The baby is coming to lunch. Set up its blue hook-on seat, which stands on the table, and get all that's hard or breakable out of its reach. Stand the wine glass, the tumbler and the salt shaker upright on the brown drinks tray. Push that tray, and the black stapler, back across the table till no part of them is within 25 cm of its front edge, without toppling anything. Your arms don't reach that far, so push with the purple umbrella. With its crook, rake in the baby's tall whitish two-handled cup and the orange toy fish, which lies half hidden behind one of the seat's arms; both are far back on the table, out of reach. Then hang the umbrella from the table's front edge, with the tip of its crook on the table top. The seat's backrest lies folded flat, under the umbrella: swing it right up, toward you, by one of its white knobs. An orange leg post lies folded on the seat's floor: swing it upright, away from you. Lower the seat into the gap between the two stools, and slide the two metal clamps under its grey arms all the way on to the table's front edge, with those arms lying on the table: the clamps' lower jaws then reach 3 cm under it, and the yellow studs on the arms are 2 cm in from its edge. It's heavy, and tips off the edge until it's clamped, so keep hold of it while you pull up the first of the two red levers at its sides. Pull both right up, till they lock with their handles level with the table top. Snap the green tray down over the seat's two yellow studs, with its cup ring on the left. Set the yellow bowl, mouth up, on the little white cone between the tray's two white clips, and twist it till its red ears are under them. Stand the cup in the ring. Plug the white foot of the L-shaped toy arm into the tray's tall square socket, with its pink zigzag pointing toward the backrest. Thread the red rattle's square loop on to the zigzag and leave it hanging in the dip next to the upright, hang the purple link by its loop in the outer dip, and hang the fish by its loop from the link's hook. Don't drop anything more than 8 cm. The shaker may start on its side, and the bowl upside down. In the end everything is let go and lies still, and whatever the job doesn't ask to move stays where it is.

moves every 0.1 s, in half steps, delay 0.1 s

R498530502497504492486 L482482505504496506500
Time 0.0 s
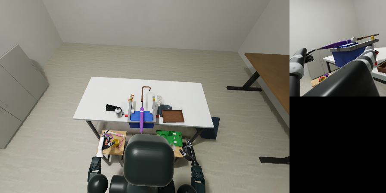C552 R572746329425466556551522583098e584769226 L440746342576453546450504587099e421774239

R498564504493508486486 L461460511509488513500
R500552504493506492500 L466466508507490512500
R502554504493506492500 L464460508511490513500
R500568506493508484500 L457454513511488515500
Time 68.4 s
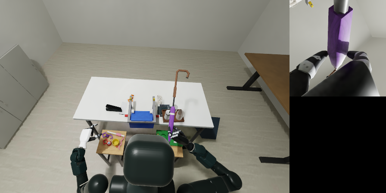C552 R548706342460497592423447465033e628725267 L412748355569535563453456577071e407772257

R562542460499516482490e518472409
R549554453493512482490e512480409
R537570445483508485490
R530572442481506485490
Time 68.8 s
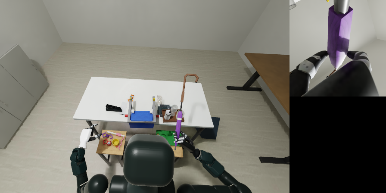C552 R559712335469499595414457472033e632720252 L412748355569535563453456577071e407772257

R522566442481506487490e499482422
R514568441477504491490e493496424
R508574437476502496490
R505554458482502497490
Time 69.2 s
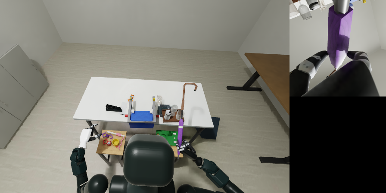C552 R562722325472510595410462478033e632716239 L412748355569535563453456577071e407772257

R499546460480502499490
R495548452480500501490e485512449
R492558444476500502490e480516441
R496542462484502503490
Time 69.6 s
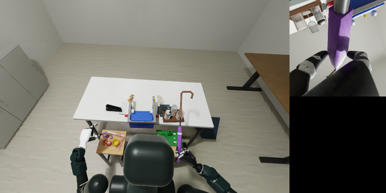C552 R562731316472522593410461482033e631715231 L412748355569535563453456577071e407772257

R492538464482500507490
R483546457479498509490
R479556449475498512490
R488536467484500507490
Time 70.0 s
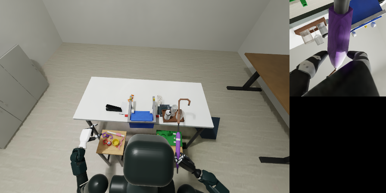C552 R560739309471532590411455488033e628717225 L412748355569535563453456577071e407772257

R486536471485502509490
R480548465477502516490
R478548465477502516490
R476548468479502517490
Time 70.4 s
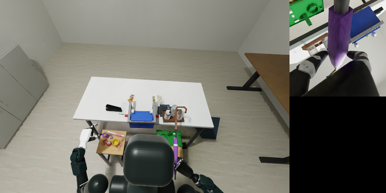C552 R557749302469543585415448495034e626721220 L412748355569535563453456577071e407772257

R470550466477502522490
R474540474481504519490
R475534482485504517490
R473530486487502515490
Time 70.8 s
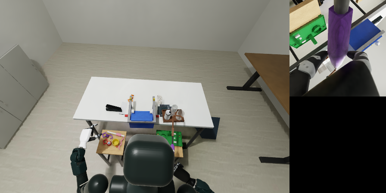C552 R553758296465551579421439504034e621727216 L412748355569535563453456577071e407772257

R475528488487502515490
R479520491491502513490
R484514493495500510490
R486512493495500508490
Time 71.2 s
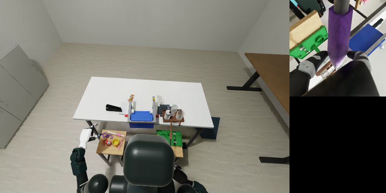C552 R549764294463554575426434511034e618732214 L412748355569535563453456577071e407772257

R486510495494500506490
R488510495494500506490
R490508497494502506490
R490510495494502506490
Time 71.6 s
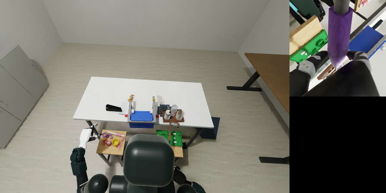C552 R547766293461555574428432513034e616734213 L412748355569535563453456577071e407772257

R488510495495500508490
R492506497496500506490
R494500498
R496496498
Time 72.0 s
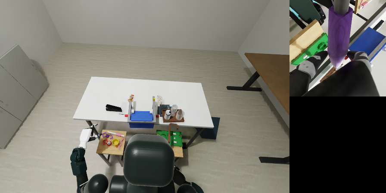C552 R546768292460556573430430516034e615736212 L412748355569535563453456577072e407772257

R496496498
R496496498
R496498498
R496498498
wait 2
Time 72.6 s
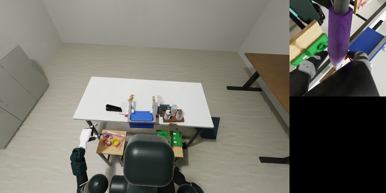C552 R546768292460556573431430515034e615736212 L412748355569535563453456577072e407772257

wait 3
R502510502
R502522502502500498490
R504528504
R504528504500502496490
R504516504
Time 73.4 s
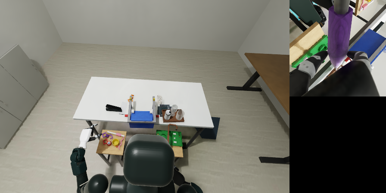C552 R546772292459556572430430515034e614737212 L412748355569535563453456577072e407772257

R502506504
R505502516
R510504529
R513504539
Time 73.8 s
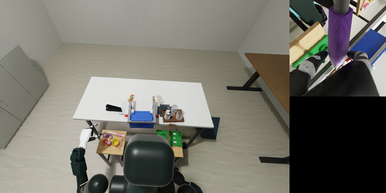C552 R546773293460556572430430515034e613739213 L412748355569535563453456577072e407772257

R511502541
R509502542
R509502540
R513502545
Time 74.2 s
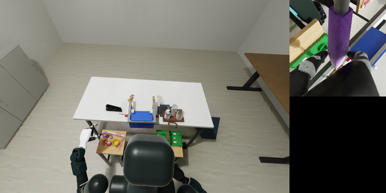C552 R547773300459556572431429516034e614742219 L412748355569535563453456577072e407772257

R513504547
R513504551
R514504553
R512502553
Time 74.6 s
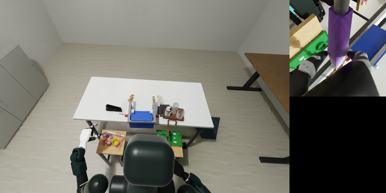C552 R547774307458556572431429515034e615745225 L412748355569535563453456577072e407772257

R512502553
R512500553
R514500553
R513500551
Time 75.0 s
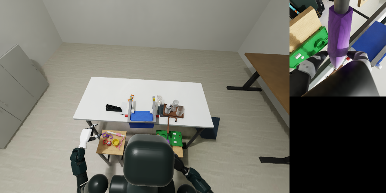C552 R549774315459556572430430515034e616747232 L412748355569535563453456577072e407772257

R511498551
R511498551
R509498551
R509496551
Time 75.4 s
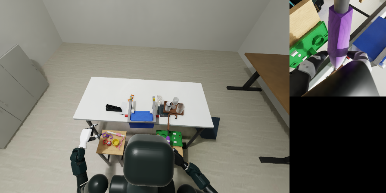C552 R550774323459556572430430515034e616749239 L412748355569535563453456577072e407772257

R509496551
R511498551
R511498551500502500490
R511498551
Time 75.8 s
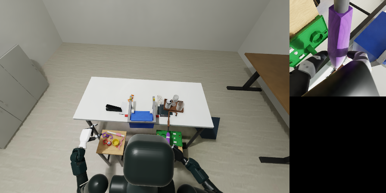C552 R551775331459557571430430515034e616750246 L412748355569535563453456577072e407772257

R512496553
R510496553
R509496551
R511496551
